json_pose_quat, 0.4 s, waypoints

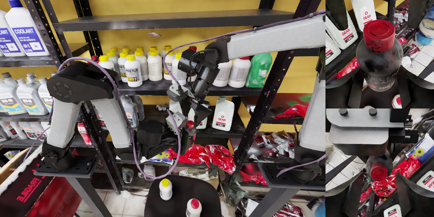R 126 -53 14, -35 42 -83, 77 64 0, 55. L 123 -46 -73, 63 -77 -11, -77 -63 -3, 52. Camera -293 4 375, 80 8 -59, 7 -100 -4
{"right": {"position": [0.126, -0.053, 0.014], "rotation": [0.261, -0.405, -0.868, -0.122], "gripper": 0.055}, "left": {"position": [0.123, -0.046, -0.073], "rotation": [0.274, 0.668, -0.330, 0.608], "gripper": 0.052}}

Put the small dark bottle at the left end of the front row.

{"right": {"position": [0.154, -0.099, 0.021], "rotation": [0.257, -0.431, -0.855, -0.130]}, "left": {"position": [0.129, 0.003, -0.041], "rotation": [0.275, 0.668, -0.312, 0.617], "gripper": 0.011}}
